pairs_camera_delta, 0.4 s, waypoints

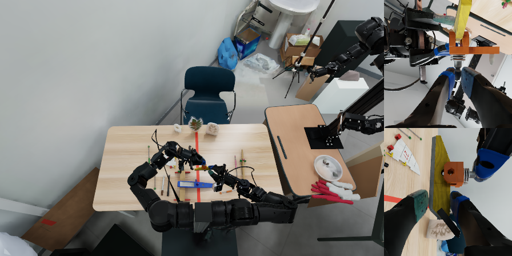R 93 221 1084, -80 -35 48, 3 -83 -56, 23. L 64 179 1058, 85 38 35, -8 -58 81, 7. Camera 1329, 1 -50 -87

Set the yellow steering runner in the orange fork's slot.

R: position x=+0 y=+0 z=+0 rotation rx=-0.1 ry=+0.0 rz=+0.0 grip=-23 | L: position x=-1 y=+7 z=+4 rotation rx=-0.1 ry=+0.0 rz=+0.1 grip=-7
